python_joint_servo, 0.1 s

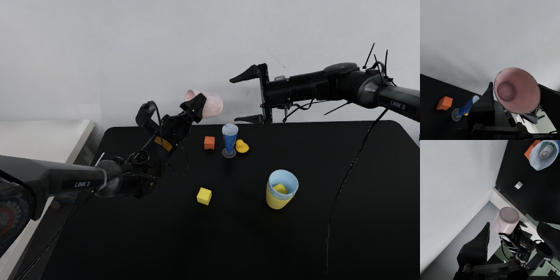R joints 11 117 -91 78 61 30, 452 -28 283, 22 91 -35, -74 -8 -67, 90. L joints -24 104 -43 3 -60 -57, 437 84 282, 88 -47 6, -32 -49 81, 74. Camera 20 33 629, 66 2 -75, -1 -100 -4
right.servo_j([0.197, 2.041, -1.595, 1.361, 1.065, 0.517])
right.gripper.move(0.090)
left.servo_j([-0.414, 1.817, -0.745, 0.051, -1.051, -0.995])
left.gripper.move(0.074)

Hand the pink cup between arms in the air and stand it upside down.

right.servo_j([0.208, 2.050, -1.603, 1.365, 1.046, 0.528])
left.servo_j([-0.413, 1.805, -0.740, 0.042, -1.072, -1.007])
left.gripper.move(0.067)
